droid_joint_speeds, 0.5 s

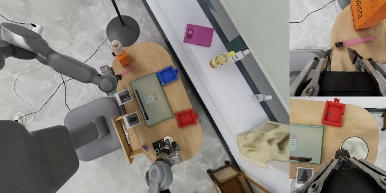R joints -2 35 -68 98 107 -25 43, 464 -237 133, 34 2 -94, 19 -98 5, 5. L joints 50 -46 24 -100 -110 -46 -88, 284 322 63, 2 37 -93, 100 -2 1, 46. Camera 411 54 841, 2 6 -100, 93 -37 0

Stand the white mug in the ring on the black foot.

[-0.01, -0.20, -0.06, 0.07, -0.18, -0.02, -0.19, 1.00, 0.00, 0.00, 0.00, 0.00, 0.00, 0.00, 0.00, 0.48]
